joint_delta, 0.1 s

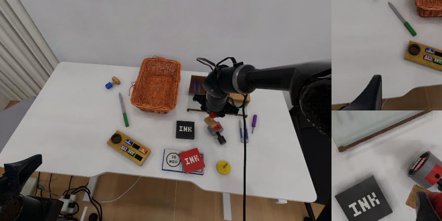R joints 30 114 -67 -26 40 70, 362 -170 154, 24 -16 -96, -38 -92 6, 25. L joints -1 -2 -28 -6 72 1, 89 283 338, 74 -10 -66, -11 -99 3, 100. Camera -1 -35 681, 55 6 -83, 10 -99 0

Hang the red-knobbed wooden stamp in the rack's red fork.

R447603355424601726488
